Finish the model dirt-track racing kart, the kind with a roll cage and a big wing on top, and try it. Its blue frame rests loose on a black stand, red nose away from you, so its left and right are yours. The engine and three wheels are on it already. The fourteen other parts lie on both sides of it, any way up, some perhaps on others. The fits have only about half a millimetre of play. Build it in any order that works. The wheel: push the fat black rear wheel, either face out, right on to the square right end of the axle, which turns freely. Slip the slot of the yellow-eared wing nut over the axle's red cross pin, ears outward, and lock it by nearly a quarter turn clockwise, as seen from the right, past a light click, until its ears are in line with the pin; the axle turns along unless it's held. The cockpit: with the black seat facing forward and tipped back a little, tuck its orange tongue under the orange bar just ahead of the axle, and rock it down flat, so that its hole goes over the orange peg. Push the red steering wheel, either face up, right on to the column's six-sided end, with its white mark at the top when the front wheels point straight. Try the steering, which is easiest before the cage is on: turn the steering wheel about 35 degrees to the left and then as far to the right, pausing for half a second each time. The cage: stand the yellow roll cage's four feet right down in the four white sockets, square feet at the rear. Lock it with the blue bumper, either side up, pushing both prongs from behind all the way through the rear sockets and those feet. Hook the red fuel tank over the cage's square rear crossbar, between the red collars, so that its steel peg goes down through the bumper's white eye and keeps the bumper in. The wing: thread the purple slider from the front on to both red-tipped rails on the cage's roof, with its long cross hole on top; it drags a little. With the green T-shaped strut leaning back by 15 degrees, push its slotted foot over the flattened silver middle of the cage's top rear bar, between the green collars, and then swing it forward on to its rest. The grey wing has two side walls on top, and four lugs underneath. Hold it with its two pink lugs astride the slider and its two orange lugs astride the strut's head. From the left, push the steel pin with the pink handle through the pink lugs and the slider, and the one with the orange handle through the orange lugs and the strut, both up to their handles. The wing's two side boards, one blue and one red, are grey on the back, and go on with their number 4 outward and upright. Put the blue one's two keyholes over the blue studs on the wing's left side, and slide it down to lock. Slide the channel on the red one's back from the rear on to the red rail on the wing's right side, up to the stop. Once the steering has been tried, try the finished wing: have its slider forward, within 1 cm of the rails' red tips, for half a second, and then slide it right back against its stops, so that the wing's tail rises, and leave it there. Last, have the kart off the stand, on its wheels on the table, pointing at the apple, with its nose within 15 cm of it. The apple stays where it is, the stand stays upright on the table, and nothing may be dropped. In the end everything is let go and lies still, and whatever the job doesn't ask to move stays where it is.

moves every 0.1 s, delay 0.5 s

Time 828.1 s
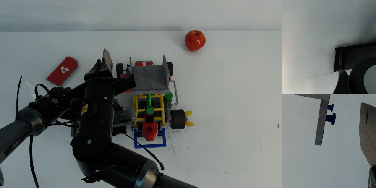C557 R477601335494521598403519489004 L486656324560578518494482598054

hold
hold
R501500500499499501498
R502500501497499502498
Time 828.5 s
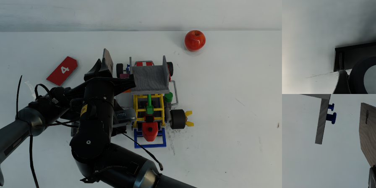C557 R477601335494521598403520490004 L486656324560578518494482598054

R505500501498499502498
R507500501
R509499501
R510499502
R510498502
R510497502
R511497502
R511497502
